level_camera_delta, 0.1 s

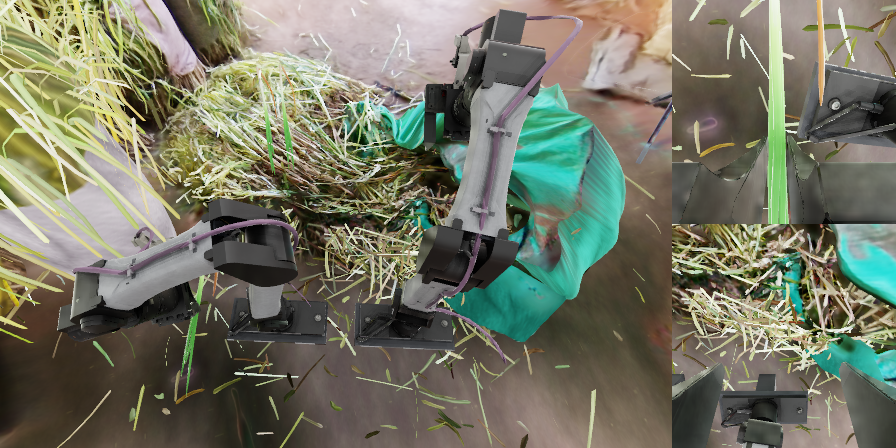R 225 525 463, 2 88 47, 100 0 -4, 87. L -297 724 195, 9 89 45, 97 -18 17, 13. Camera 959, 0 88 48, 100 0 0

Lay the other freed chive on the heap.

R500500500500500500500 L513499545507501498498
